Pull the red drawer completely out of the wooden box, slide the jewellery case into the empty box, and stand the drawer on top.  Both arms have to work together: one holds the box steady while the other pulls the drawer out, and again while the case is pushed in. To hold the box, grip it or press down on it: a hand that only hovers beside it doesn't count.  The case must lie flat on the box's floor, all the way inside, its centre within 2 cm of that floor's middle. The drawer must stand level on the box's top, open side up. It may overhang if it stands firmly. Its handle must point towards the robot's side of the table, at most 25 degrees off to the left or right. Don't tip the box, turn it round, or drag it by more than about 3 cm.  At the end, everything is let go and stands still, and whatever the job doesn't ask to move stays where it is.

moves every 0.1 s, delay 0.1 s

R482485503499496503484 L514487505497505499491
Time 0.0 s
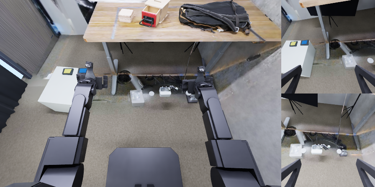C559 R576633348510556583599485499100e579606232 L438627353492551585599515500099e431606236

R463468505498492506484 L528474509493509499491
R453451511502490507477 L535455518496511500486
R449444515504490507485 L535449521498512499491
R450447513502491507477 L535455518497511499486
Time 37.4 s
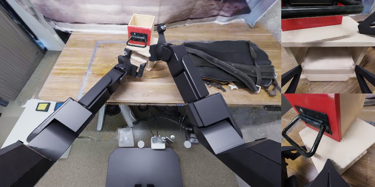C560 R512598369455553572589521540000e570597270 L497613369553523581584500445093e424593269

R502512497 L495511495499499501463
R502512498 L495511497499499500477
R502512498 L499511503498499500489
R502512497 L502510508
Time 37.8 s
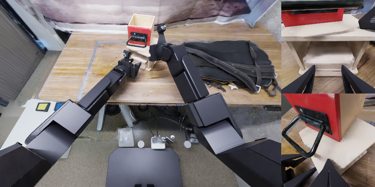C560 R512598369455553572589521540000e570597270 L496615368552524582584500446049e423593268

R502512497 L505506507
R502512498 L506499508
R502512497 L505500508
R502512498 L505501507
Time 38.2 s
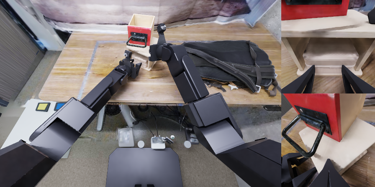C560 R512598369455553572589521540000e570597270 L497617371551525582585499447049e426593270

R502512498 L505501505
R502512497 L504502505
R502512497 L505502505
R502512497 L505501506
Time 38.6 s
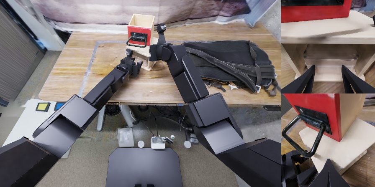C560 R512598369455553572589521540000e570597270 L498617373551525582585499447049e428592273

R502512497 L504501504
R502512498 L502502502
R502512498 L501503500
R502512497 L501502499
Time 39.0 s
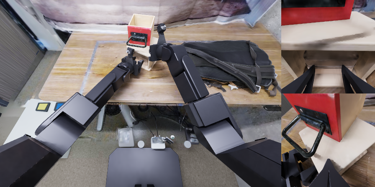C560 R512598369455553572589521540000e570597270 L499617375551525582585499447049e429592274

R502512497
R502512498
R502512498
R502512497
R502512497
R502512498
R502512498
R502512497
R502512497
R502512497
R502504498 L492500487
R502495497 L484499475
R502490498 L479499470
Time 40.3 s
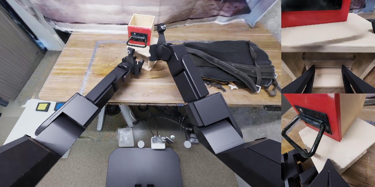C560 R512598369456555571590521539000e570596270 L500616373553524582584499446049e428592273

R503482495 L473499470
R505474492 L475487473
R506469491504500501500 L478481474
R501473494505499502500 L484488484
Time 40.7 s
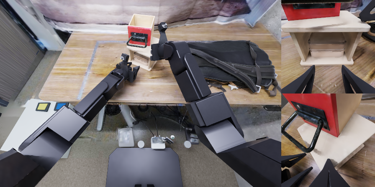C560 R514596366458560568590521537000e571596270 L493614361552525581584500446049e419594263

R505468486505499502500 L480481477
R512462476503500502500 L473471466
R509465483505500503500 L477477473
R500475494506499503500 L489489490
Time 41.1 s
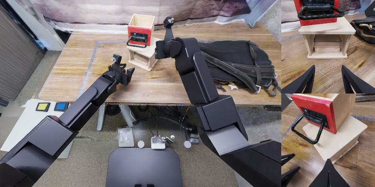C560 R518589360458560568591521537000e573597268 L486607351552525581584500446049e411594255

R496486498504499502500 L497497499
R496489499503499502500 L497498500
R496490499503499502500 L497498500
R497490499503499502500 L497498500
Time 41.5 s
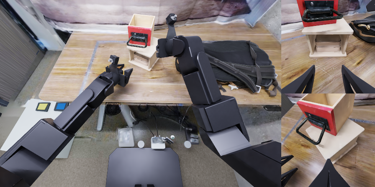C560 R519586360458558569590521538000e574597268 L485606350552525581584500446049e409593252

R497492499 L497498501
R498494499 L497499501
R499496500 L498500500
R499498500
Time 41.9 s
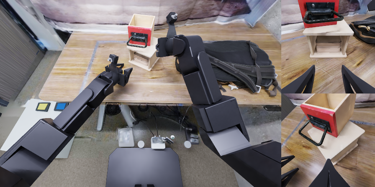C560 R518585359457556570590521538000e574597268 L485605350552524582584500446049e409593252

hold
hold
hold
hold
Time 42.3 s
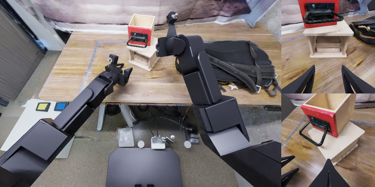C560 R518584359457556570590521538000e574597268 L485605350552524582584500446049e409593252

hold
hold
hold
hold
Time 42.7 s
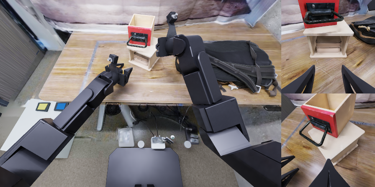C560 R518584359456556570590521538000e574597268 L485605350552524582584500446049e409593252

hold
hold
hold
hold
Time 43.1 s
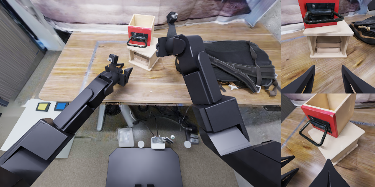C560 R518584359456556570590521538000e574597268 L485605350552524582584500446049e409593252

done
